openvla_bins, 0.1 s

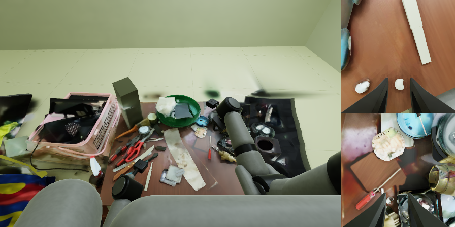R 219 68 797, -18 51 84, 81 -41 42, 27. L -146 316 682, 11 53 84, 88 35 -33, 27. Base. Camera 726, 0 -69 -72

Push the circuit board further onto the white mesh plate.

124 130 126 128 127 130 74 128 128 128 128 128 128 78 128 128 128
